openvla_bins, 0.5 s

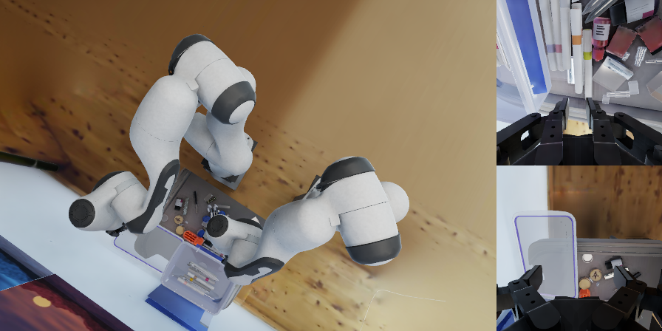R -404 176 1020, -2 19 98, 52 -84 17, 85. L -43 338 1128, 14 50 85, 52 -77 37, 22. Camera 1259, 0 -16 -99

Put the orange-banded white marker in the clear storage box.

122 122 127 129 130 128 255 129 133 137 129 128 128 66
